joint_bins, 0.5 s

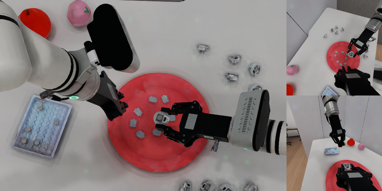R joints 25 90 -144 -74 -30 -29 66, 316 -4 116, 27 86 -44, 95 -30 -1, 31. L joints -62 -68 147 100 99 50 -180, 334 86 169, 15 -32 -93, -92 -40 -1, 15. Camera 109 38 780, 36 1 -93, 2 -100 0

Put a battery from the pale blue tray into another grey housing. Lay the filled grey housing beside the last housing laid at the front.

139 106 88 77 123 193 158 75 164 149 130 123 108 113 186 58
